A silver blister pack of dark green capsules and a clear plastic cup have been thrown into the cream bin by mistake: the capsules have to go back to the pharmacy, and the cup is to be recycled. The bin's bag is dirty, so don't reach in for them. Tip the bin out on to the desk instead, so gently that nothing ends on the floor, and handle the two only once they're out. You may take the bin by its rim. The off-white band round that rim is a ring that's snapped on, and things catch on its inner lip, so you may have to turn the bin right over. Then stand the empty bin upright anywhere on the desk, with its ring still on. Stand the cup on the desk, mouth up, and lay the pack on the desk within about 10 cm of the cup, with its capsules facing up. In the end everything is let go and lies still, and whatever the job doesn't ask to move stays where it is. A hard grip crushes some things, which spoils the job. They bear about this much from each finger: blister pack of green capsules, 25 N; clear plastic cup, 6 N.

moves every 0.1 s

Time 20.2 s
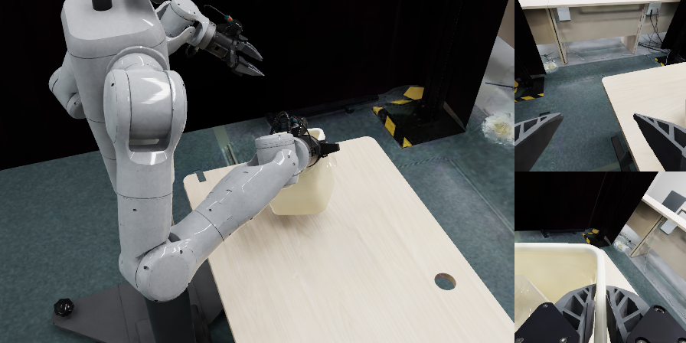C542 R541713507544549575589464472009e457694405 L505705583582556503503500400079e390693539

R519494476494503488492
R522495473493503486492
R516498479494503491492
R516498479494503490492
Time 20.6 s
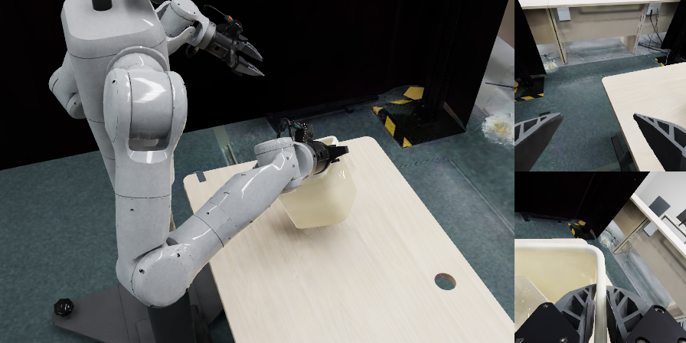C542 R549710497556547569580446472009e457691399 L505705583582556503503500400079e390693539

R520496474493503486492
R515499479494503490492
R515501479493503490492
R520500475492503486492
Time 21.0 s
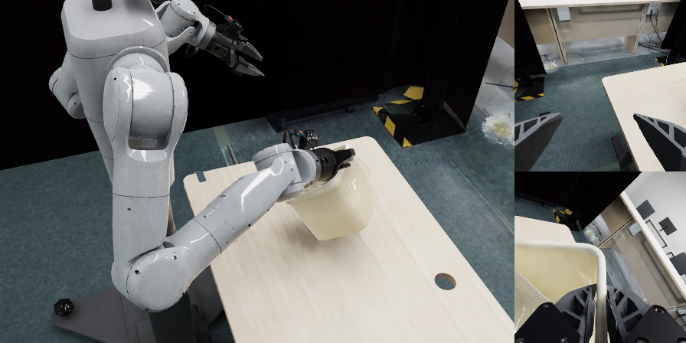C542 R556708488566542562567430475009e456688395 L505705583582556503503500400079e390693539

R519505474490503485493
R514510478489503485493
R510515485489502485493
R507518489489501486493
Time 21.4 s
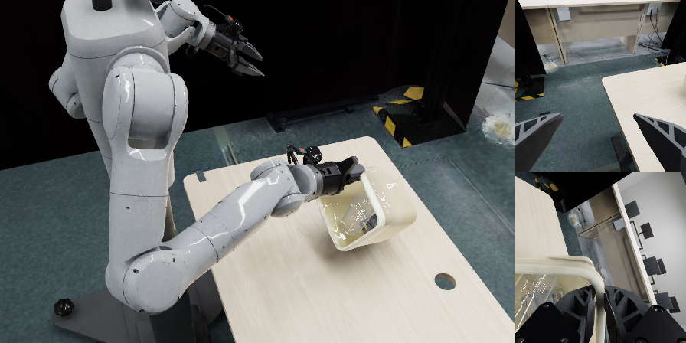C542 R562710480577534554550415483009e455686392 L505705583582556503503500400079e390693539

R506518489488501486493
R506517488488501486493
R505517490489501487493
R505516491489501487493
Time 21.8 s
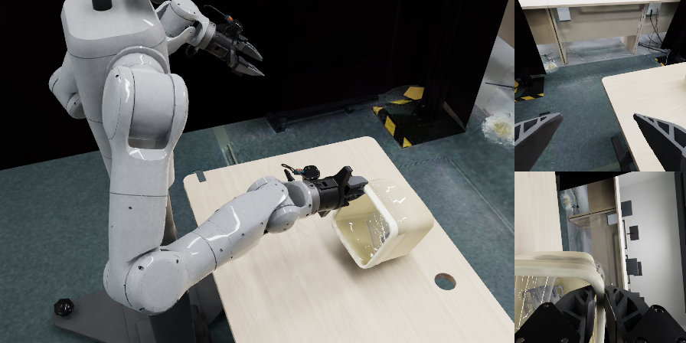C542 R566716475585525547528404500009e455686391 L505705583582556503503500400079e390693539

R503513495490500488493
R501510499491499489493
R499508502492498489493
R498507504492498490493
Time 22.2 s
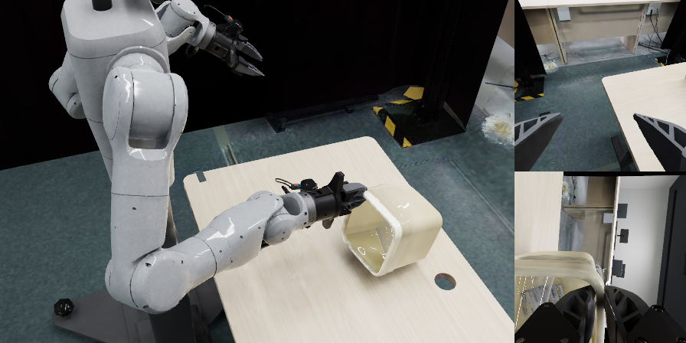C542 R566720475587516546512402513009e456686392 L505705583582556503503500400079e390693539

R497507504492498491493
R497505505493498490493
R497505505493498490493
R497506505492498491493
